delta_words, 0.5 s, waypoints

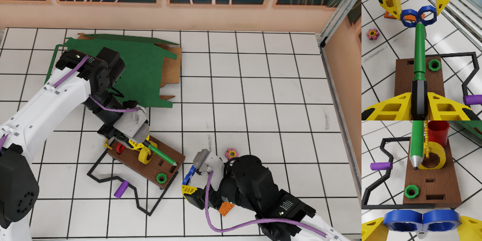R 65 725 205, -74 53 41, 51 5 86, 60. L -60 685 280, 62 70 -35, -56 8 -82, 14. Camera 859, 4 90 44, 100 -5 0

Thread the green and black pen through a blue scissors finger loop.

R left 10 up 20 away 15 tipaway 6 cw 1 tipleft 4 close 12 L up 1 tipaway 0 close 14
